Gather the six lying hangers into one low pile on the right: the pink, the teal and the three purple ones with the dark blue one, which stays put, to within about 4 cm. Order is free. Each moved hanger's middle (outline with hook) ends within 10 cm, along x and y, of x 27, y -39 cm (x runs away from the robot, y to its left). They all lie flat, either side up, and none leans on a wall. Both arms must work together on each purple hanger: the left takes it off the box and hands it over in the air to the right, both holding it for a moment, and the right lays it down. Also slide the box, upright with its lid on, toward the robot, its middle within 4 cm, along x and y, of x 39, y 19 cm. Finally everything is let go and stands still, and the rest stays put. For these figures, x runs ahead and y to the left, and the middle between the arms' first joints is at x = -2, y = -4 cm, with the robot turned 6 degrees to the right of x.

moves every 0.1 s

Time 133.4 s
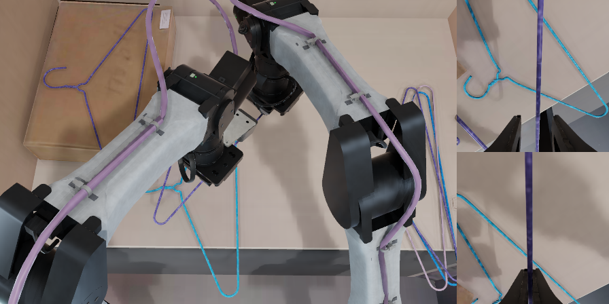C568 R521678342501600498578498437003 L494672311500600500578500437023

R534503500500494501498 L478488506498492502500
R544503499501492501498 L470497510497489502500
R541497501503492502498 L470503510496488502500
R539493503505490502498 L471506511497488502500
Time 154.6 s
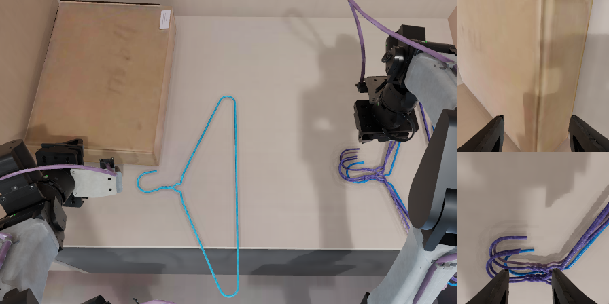C568 R571693335500600496600501506032 L435684323504567574497574433049

R461498493503505499500
R460499492503505499500
R463499493502505499500
R461499492502505499500
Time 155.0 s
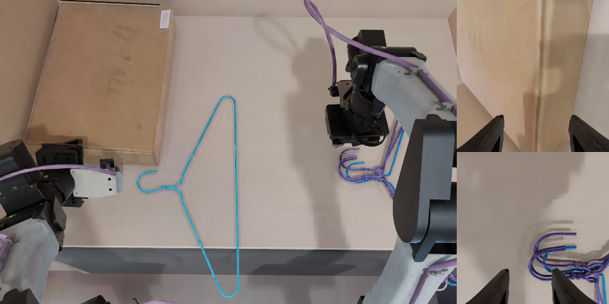C568 R559693333500600497600500506032 L435684323504567574497574433049

R461500492503505499500
R464500491502505499500
R462500491503505500500
R461500491503505500500
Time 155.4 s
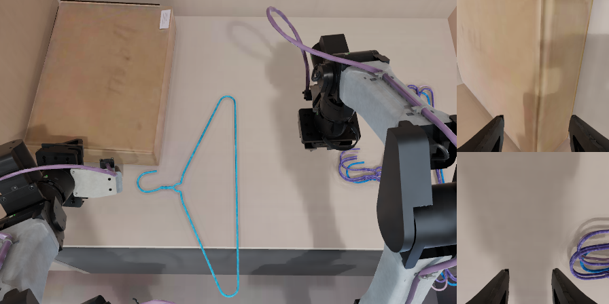C568 R546694331500600497600500505032 L435684323504567574497574433049

R464501490502505500500
R462501490502504500500
R461502490502505500500
R465503490502505499500
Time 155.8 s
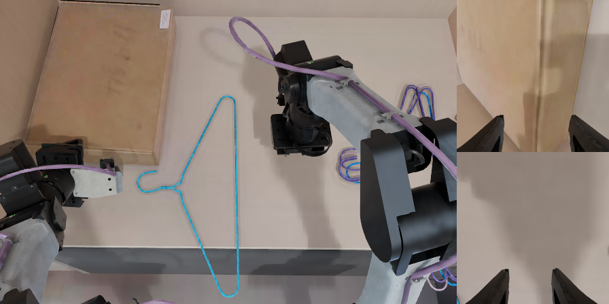C568 R534694328500600498600500505032 L435684323504567574497574433049

R462504490502505499500
R461506490502505499500
R464506492501505499500
R463509493501505499500 L500503504
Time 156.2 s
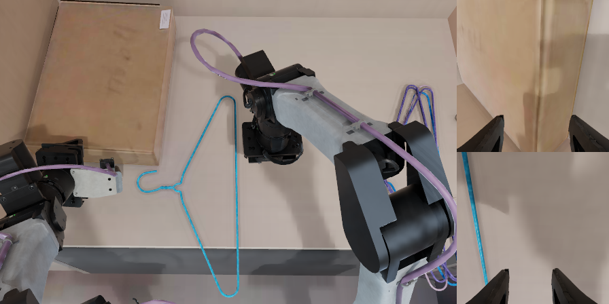C568 R521694325500600498600500505032 L435684323504567574497574433049

R463512494501505499500 L500505507
R465513494501505499500 L499507509
R473520495501504499500 L499508512
R482523499501504499500 L499506513
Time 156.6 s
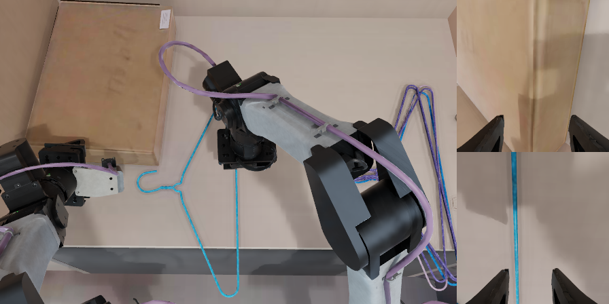C568 R511697323501600498600500505032 L435687324505568573496573432049

R489525500502504499500 L499504514
R491523500502504499500 L498501514
R493521499502503500500 L498501515
R497521497 L497501516
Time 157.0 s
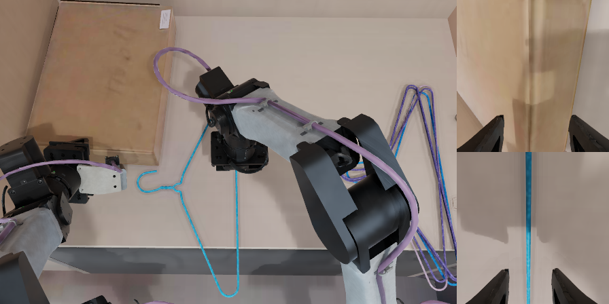C568 R508702324499600500600501503032 L436689326505569572496573431049

R500521496 L497501516
R501518496 L496498515503499501500
R501517496 L496495516503499501500
R501518495 L496495517504499501500
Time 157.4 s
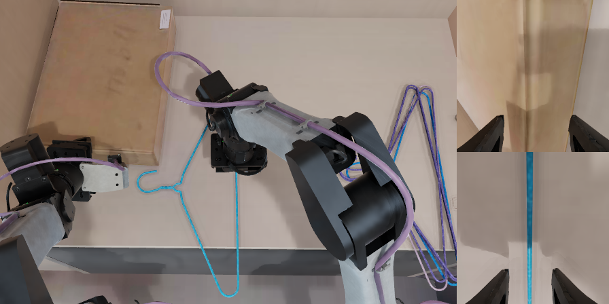C568 R508704324499600501600501502032 L436691328505569572496572431049

R502520494 L497497517503499501500
R502518494499501497500 L497498514503499500500
R502515494499501498500 L497496512
R502511495 L496494511503499500500
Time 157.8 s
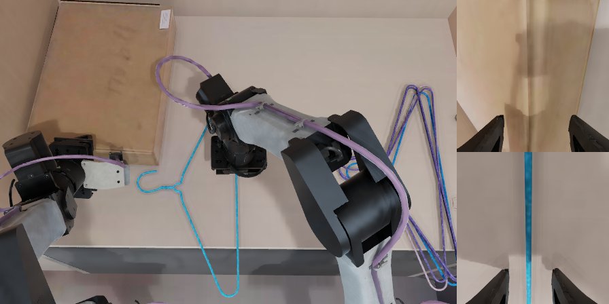C568 R508707324499600500600501502032 L436692329504569572496573431049

R502510495 L496494511503499500500
R502510494 L497495510
R502510494 L497495510
R502508495 L497496508
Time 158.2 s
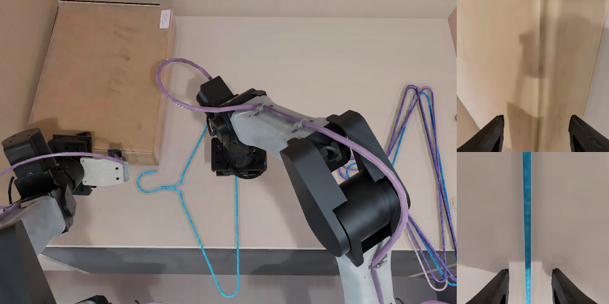C568 R508708323499600500600501502032 L435691331504568574497574432049

R501506497 L499497505
R501503499 L500499502
R501503499
R501503499
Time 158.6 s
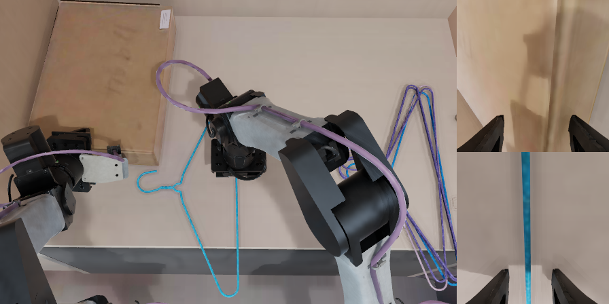C568 R508708323500600500600500501032 L435690332504567574497575433049

R501503498
R501503498
R501503498
R501503497
R501503497
R501503497
R501503497
R501502497499500499469 L500500499500500500460
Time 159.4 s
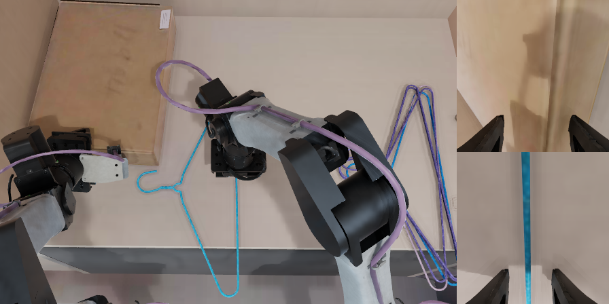C568 R508708323500600500600500501023 L435690331504567574497574433040

R501502497499500499469 L500500499500500500460
R501502497499500499487 L500498501501500500469
R501499497 L500499500500500500488
R501499497 L501501499499500500495
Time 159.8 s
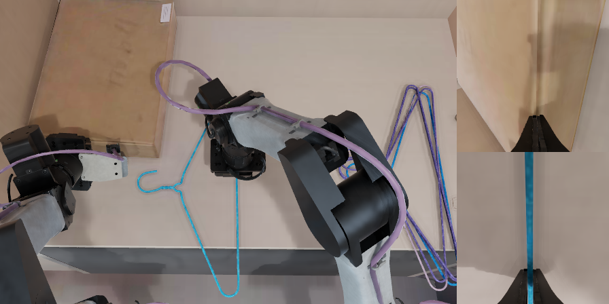C568 R508708323500600501600500501004 L435689332503566575496575434000

R501499497 L501504497
R501490497 L501503497
R501481497 L501503498
R504466498 L500502499
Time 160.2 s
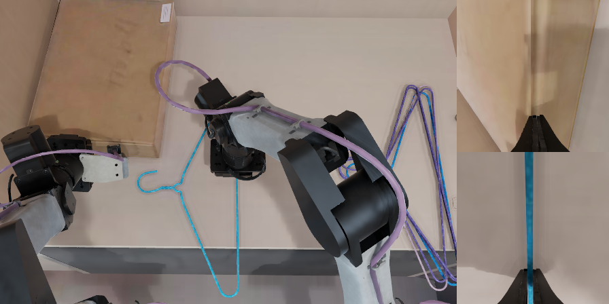C568 R508708323500600500600500501004 L435690332504567574497574433000

R507452499
R508447501
R518452509
R530461513503501502497
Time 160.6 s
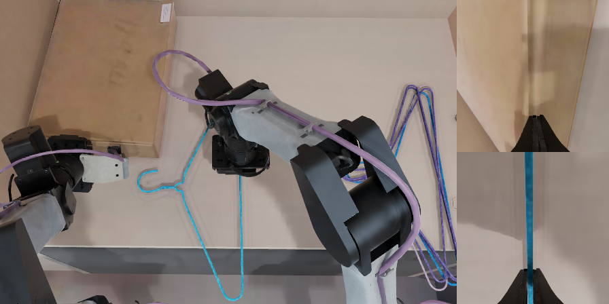C568 R511700322502600497600498501004 L435690332503567574497574433000

R536471513502501502497
R542478512
R542482510502499501497
R538482510503498502497
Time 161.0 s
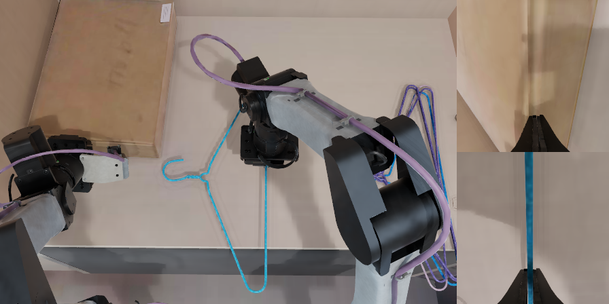C568 R524698324502600496600497496004 L435690332503567574497574433000

R539481512504497502497
R540481514504497502497
R537482515505497502497
R539483514505497502497
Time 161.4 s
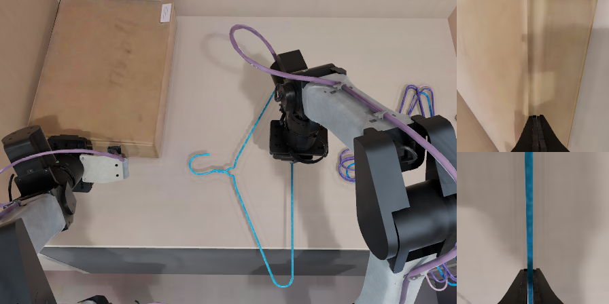C568 R535698326502600495600498494004 L435690332503567574497574433000

R540483513505497502497
R537482513505497502497
R540482514506497501497
R541482513505497501497
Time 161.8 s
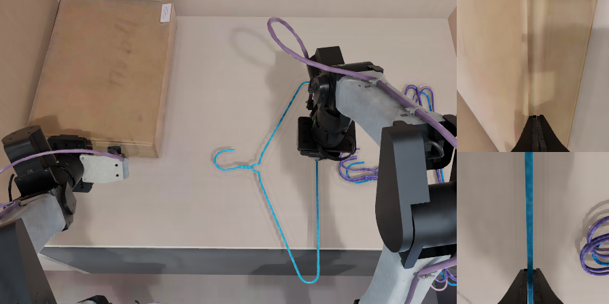C568 R549698328501600494600498492004 L435690332503567574497574433000

R539482512505496501497
R541482511506497501497
R542482510506496501497
R539482510505497500497
